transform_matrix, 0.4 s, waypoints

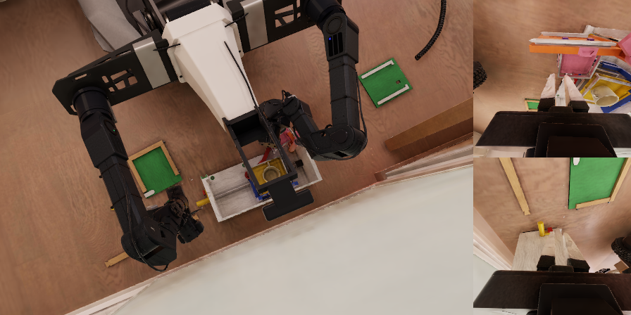R 199 -243 152, -20 11 -97, -97 9 21, 13. L 101 107 171, 2 0 -100, 99 16 2, 14. Camera 328 -115 1494, -13 6 -99, 42 91 0
right matrix: -0.108 -0.974 -0.198 0.199 -0.990 0.089 0.105 -0.243 -0.085 0.208 -0.975 0.152; gripper: 0.013
left matrix: -0.164 0.986 0.017 0.101 0.986 0.164 -0.002 0.107 -0.004 0.016 -1.000 0.171; gripper: 0.014

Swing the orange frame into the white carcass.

right matrix: -0.109 -0.974 -0.199 0.199 -0.990 0.090 0.105 -0.243 -0.084 0.208 -0.974 0.152; gripper: 0.014
left matrix: -0.069 0.998 -0.006 0.086 0.995 0.069 0.074 0.149 0.074 0.000 -0.997 0.198; gripper: 0.007
